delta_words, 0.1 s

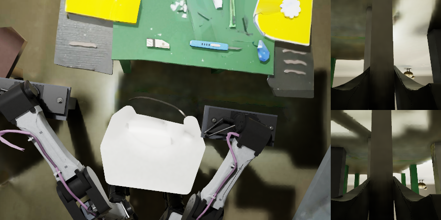R 142 1234 -259, -2 89 45, -100 -1 -3, 30. L -76 1164 -219, -1 91 41, -100 0 -3, 30. Camera 1374, 9 100 0, 100 -9 0

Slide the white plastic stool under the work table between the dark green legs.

R right 1 up 6 away 24 tipaway 1 cw 2 tipright 1 close 30 L right 4 up 9 away 35 tipaway 1 cw 2 close 30
